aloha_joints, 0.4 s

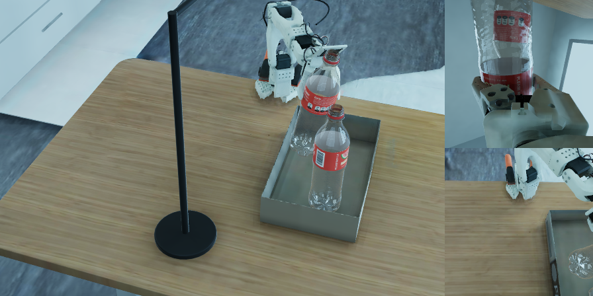R joints -32 -20 25 4 -83, 264 154 216, 85 51 -15, -53 84 -9, 63. Camera 1305 264 946, -73 -23 -64, -29 96 -1
[-0.559, -0.357, 0.432, 0.072, -1.443, 0.55]

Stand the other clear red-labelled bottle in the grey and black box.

[-0.562, -0.318, 0.781, -0.426, -1.537, 0.46]
